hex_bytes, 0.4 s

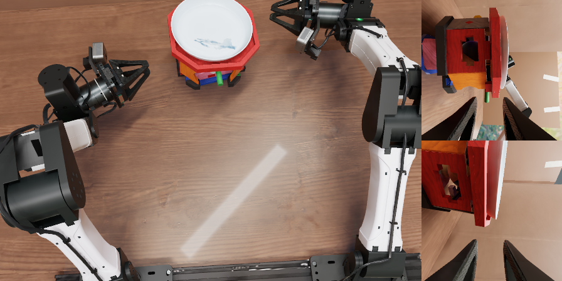R 138 686 552, -99 3 13, -4 -100 -2, 29. L -159 687 406, 85 4 53, 5 -100 -1, 29. Camera 850, -2 94 33, 100 2 0

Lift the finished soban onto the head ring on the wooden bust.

7F47F4805800800800AD08018007FB800800800ADB
